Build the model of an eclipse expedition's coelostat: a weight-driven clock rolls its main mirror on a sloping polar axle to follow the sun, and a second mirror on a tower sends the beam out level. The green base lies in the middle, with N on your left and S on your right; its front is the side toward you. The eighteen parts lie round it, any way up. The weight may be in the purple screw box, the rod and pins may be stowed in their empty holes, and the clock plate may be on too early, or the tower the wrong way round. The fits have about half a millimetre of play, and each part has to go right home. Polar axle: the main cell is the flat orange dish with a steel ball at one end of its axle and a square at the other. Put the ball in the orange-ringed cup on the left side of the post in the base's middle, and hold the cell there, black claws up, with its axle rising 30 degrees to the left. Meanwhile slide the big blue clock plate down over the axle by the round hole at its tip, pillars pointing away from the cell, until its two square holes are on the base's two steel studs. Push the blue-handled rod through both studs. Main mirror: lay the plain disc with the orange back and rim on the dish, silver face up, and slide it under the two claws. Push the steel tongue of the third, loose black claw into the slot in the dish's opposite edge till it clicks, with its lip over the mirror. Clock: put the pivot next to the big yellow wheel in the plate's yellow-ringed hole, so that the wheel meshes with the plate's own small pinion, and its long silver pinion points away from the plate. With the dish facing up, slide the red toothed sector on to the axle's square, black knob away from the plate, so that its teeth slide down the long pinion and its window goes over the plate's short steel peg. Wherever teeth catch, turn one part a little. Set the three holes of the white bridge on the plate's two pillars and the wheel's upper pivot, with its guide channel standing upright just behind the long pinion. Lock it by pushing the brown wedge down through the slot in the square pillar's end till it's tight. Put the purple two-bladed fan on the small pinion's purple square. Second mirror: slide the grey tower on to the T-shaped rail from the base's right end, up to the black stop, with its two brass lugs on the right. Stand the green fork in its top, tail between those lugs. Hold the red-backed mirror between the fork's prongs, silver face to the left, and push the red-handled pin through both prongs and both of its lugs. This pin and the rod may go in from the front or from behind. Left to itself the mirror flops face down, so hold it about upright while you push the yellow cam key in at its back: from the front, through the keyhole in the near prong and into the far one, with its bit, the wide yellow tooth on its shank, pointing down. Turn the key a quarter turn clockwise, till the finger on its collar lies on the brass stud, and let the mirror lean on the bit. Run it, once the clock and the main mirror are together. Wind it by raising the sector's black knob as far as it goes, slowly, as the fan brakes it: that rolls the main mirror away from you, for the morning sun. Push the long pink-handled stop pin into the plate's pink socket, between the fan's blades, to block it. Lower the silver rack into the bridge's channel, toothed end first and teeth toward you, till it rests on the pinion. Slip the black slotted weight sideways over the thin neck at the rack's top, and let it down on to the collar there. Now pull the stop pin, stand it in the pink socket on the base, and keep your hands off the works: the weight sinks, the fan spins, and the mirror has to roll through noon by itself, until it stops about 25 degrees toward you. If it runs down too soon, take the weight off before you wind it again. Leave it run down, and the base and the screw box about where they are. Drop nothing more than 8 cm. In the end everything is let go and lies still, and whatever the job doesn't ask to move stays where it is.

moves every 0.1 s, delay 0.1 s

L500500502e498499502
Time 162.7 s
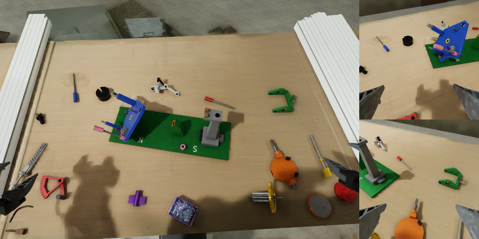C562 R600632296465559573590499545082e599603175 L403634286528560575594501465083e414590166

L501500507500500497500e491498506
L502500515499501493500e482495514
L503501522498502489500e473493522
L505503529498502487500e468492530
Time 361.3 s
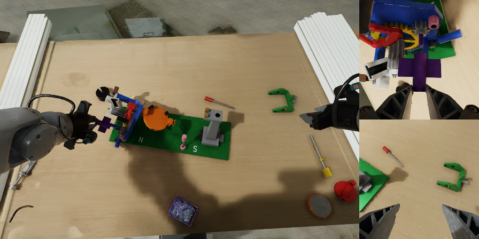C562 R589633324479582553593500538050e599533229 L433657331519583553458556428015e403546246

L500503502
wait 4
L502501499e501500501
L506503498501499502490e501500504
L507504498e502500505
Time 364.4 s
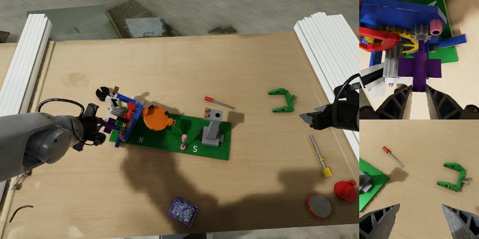C562 R589633324479582553593500538050e599533229 L436660331515582555459556428015e401550249

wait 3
L501501500
L503502500
L504502499
L504502499
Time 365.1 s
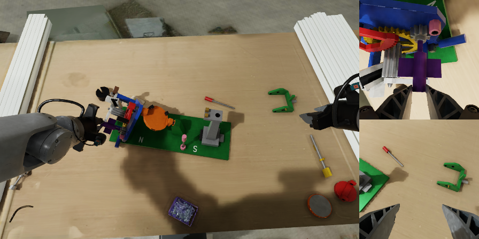C562 R589633324479582553593500538050e599533229 L436660331515582555459556428015e401550249

L504502500
L505503500
L504502500
L503501500
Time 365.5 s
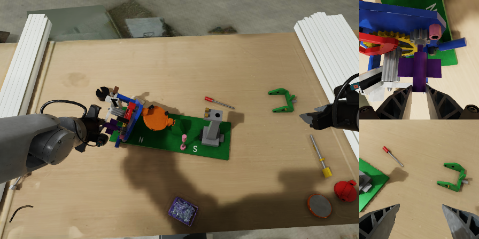C562 R589633324479582553593500538050e599533229 L437661331515582555459556428015e401550250

L503501500
L504502499
L505502499
L504502500
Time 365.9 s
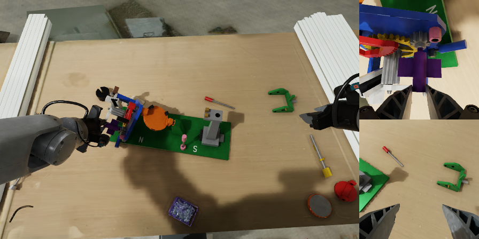C562 R589633324479582553593500538050e599533229 L438662331515582555459556428015e401550251

L504502500
L504502500
L504502499
L504502499
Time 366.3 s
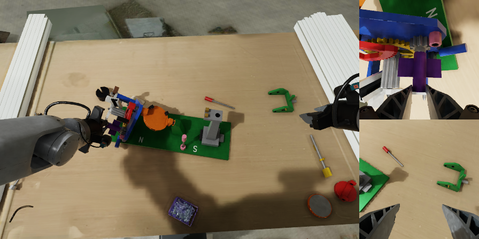C562 R589633324479582553593500538050e599533229 L440662331515582555459556428015e402551251

L504502499
L500500500
L500500500500500500490
hold
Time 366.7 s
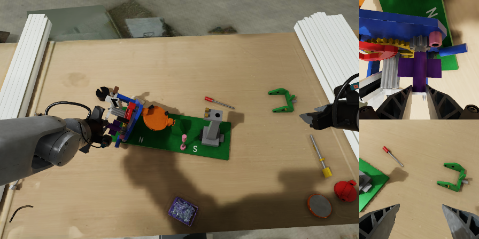C562 R589633324479582553593500538050e599533229 L440662331514582555459556428015e402551252

hold
hold
hold
L501500500500500500525
L501500500500500500525
